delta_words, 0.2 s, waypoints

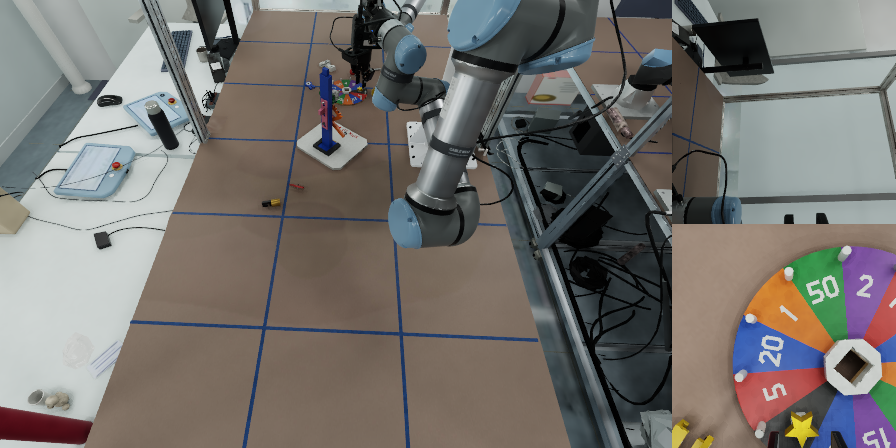R 120 955 1475, -1 100 -1, -67 0 74, 40. L 89 475 1103, -31 5 95, 3 -100 7, 18. Camera 1006, 0 82 57, 100 0 0

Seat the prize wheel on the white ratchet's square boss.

R up 21 away 2 tipaway 0 close 1 L right 0 tipaway 0 close 1
